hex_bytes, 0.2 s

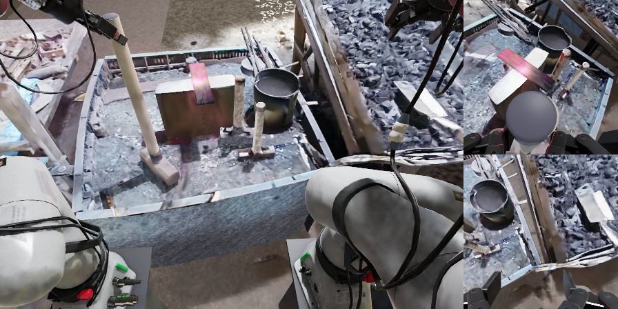R 378 294 555, 9 91 41, 98 -1 -21, 77. L -299 367 690, 54 77 34, 71 -19 -68, 43. Camera 904, 0 78 63, 100 0 0

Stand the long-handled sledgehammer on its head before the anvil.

8008008008008008002327FB82A80A8CB84674EF98
